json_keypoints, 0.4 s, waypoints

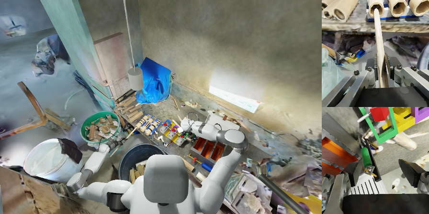R 584 -243 224, 40 -27 -88, 87 42 27, 70. L 576 394 47, 68 -41 -60, -52 -86 0, 15. Camera -110 18 1335, 67 2 -74, 4 -100 1
{"right": {"points": [536.3, -210.8, 329.3, 545.4, -262.2, 212.3, 623.2, -224.2, 236.1]}, "left": {"points": [494.6, 443.4, 119.1, 567.4, 378.8, 46.7, 585.4, 408.8, 46.5]}}

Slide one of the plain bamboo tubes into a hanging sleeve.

{"right": {"points": [578.8, -197.8, 350.1, 582.9, -222.8, 224.5, 665.3, -225.4, 259.7]}, "left": {"points": [470.2, 444.3, 157.6, 547.5, 376.5, 94.8, 559.0, 392.9, 94.5]}}
